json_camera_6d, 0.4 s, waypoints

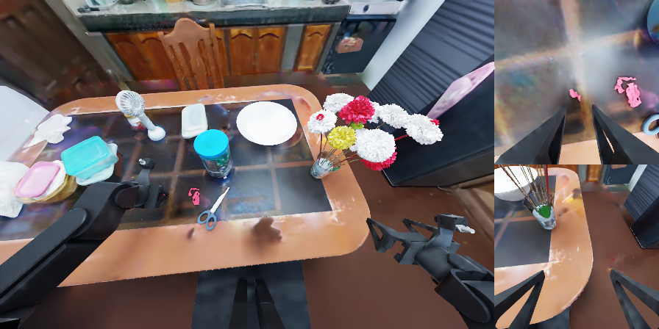R 390 160 379, 1 -37 93, 100 1 -1, 99. L -296 104 472, 3 21 98, 99 10 -5, 40. Base. Camera 509, 0 -50 -87
{"right": {"position": [0.390, 0.160, 0.379], "rotation": [0.006, -0.927, -0.375, 1.000, 0.010, -0.008], "gripper": 0.099}, "left": {"position": [-0.296, 0.104, 0.472], "rotation": [0.106, -0.974, 0.201, 0.994, 0.097, -0.055], "gripper": 0.040}, "base": [0.000, 0.000, 0.000]}

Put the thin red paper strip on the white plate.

{"right": {"position": [0.390, 0.160, 0.379], "rotation": [0.006, -0.927, -0.376, 1.000, 0.010, -0.008], "gripper": 0.099}, "left": {"position": [-0.296, 0.105, 0.480], "rotation": [0.114, -0.971, 0.209, 0.993, 0.104, -0.056], "gripper": 0.040}, "base": [0.000, 0.000, 0.000]}
